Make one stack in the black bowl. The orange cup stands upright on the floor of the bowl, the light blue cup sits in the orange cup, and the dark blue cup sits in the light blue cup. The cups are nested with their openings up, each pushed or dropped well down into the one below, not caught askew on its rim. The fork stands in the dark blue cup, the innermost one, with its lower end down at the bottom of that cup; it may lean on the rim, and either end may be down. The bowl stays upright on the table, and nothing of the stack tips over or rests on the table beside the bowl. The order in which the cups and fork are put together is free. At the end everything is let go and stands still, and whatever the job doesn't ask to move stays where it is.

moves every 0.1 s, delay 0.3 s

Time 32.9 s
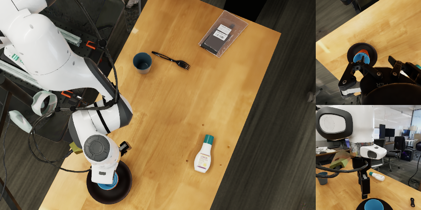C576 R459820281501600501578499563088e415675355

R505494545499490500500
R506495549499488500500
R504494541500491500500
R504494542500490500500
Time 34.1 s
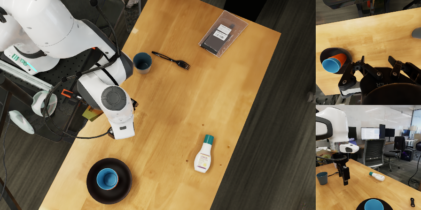C576 R468822316500600501553499585088e412670366

R504496542499490500500
R506496547499489500500
R504496539499491500500
R505496540499491500500
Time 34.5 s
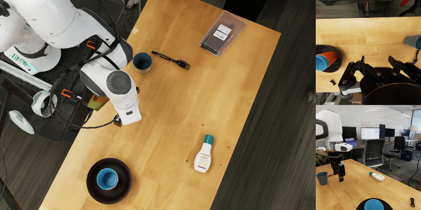C576 R471823327500600501542499591088e411669369

R505496541499491500500
R506496546499489500500
R504496538499492500500
R504496540499492500500
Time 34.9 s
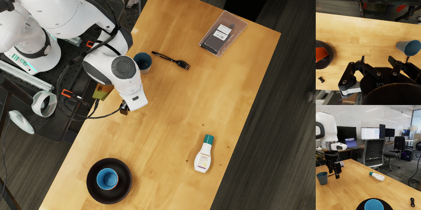C576 R474824339500600501531499595088e411668372

R505496541499491500500
R506497545498489500500
R504496535498492500500
R504497537499493500500
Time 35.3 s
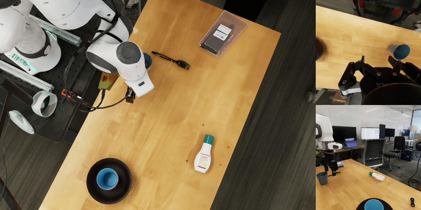C576 R477824351500600501520499598088e412668375

R504498538499494500500
R503498533499495500500
R503500534499497500500
R503502531498498500500
